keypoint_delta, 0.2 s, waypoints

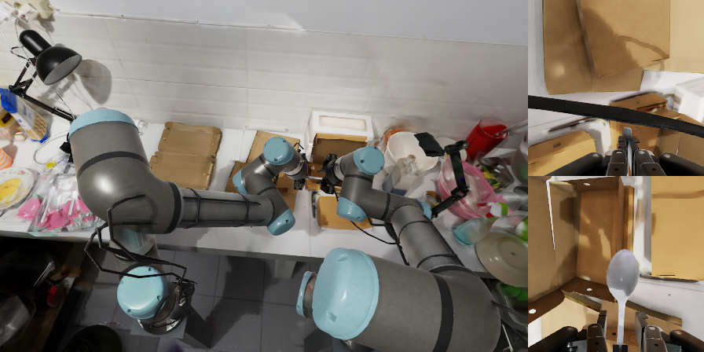R 224 857 595, -21 88 42, -12 41 -91, 34. L 171 863 603, 40 86 33, 11 -40 91, 6. Camera 1015, 2 82 57, 100 -2 0

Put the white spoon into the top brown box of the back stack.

R498504502501498504499502496 L500500499498502495500498506
